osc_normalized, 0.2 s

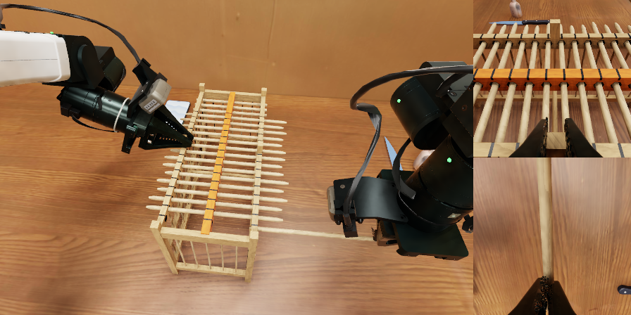R 195 -229 178, 6 -2 -100, 100 -2 6, 5. L 351 80 187, -4 -91 -42, -100 4 0, 12. Camera 23 -31 523, 66 3 -75, 7 -100 2

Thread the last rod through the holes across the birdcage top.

[0.010, 0.093, -0.010, 0.000, 0.000, 0.000, 1.00, 0.000, 0.000, 0.000, 0.000, 0.000, 0.000, 1.00]
